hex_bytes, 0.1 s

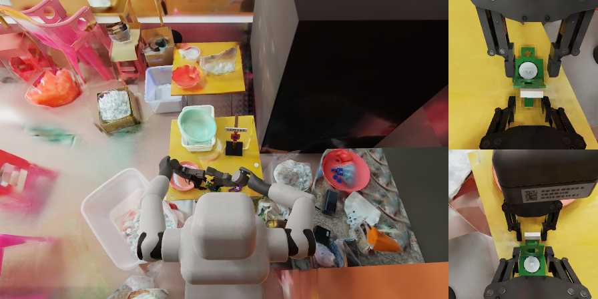R -76 1338 463, -62 76 17, 27 1 96, 35. L -112 1392 474, 68 70 -20, -28 0 -96, 36. Camera 1414, 0 89 46, 100 0 0

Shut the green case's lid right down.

8418018267FB8727F88178127FE820800800800823
